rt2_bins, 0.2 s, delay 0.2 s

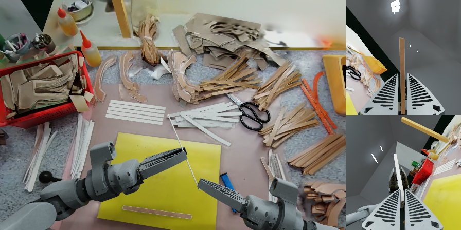R 458 -51 173, 37 92 14, 47 -6 -88, 7. L 518 8 222, 31 -92 23, -62 -2 78, 21. Camera 316 -8 834, 45 6 -89, 5 -100 -4

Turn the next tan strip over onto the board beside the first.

0 128 128 128 128 128 128 247 129 128 128 127 129 128 229
